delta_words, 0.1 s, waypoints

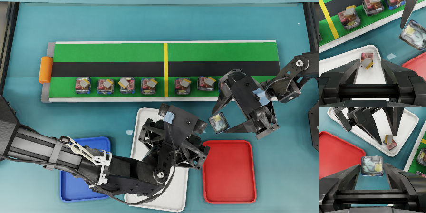R 142 603 143, -58 75 -32, -47 1 88, 42. L 53 644 137, 34 70 62, 89 -4 -45, 39. Camera 685, 0 96 28, 100 0 0

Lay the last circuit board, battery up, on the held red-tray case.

R left 10 up 6 away 12 tipaway 0 close 42 L left 6 down 15 away 2 tipleft 2 close 1
